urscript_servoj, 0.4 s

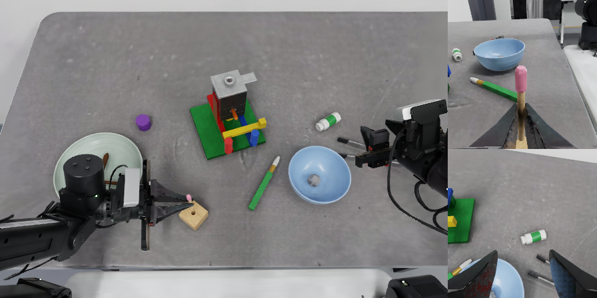R joints 5 44 42 -29 -10 -5, 287 -261 220, 79 20 -57, 25 -97 0, 45. L joints -17 81 12 41 66 31, 191 79 108, 9 -97 -21, -100 -8 -6, 5. Camera -9 14 713, 46 -1 -89, -1 -100 0
servoj([0.0794, 0.7737, 0.7300, -0.5100, -0.1732, -0.0903]) # right
rq_move(117) # right
servoj([-0.2948, 1.4110, 0.2055, 0.7070, 1.1522, 0.5449]) # left
rq_move(241) # left

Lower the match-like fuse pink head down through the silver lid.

rq_move(116) # right
servoj([-0.3216, 1.3735, 0.2888, 0.6610, 1.0708, 0.7744]) # left
rq_move(255) # left
